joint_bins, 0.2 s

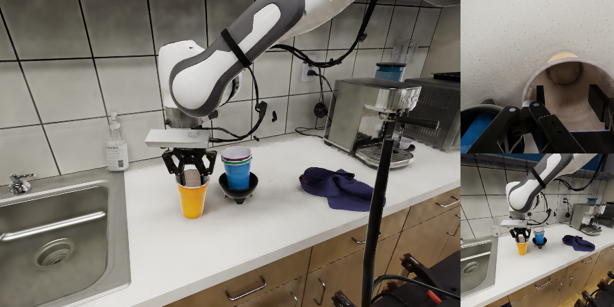R joints -18 40 44 -106 -36 129 73, 585 234 104, -3 -2 -100, 52 85 -3, 51. Camera 46 371 451, 82 -38 -43, -42 -91 -1

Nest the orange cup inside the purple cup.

129 131 126 129 127 130 128 148
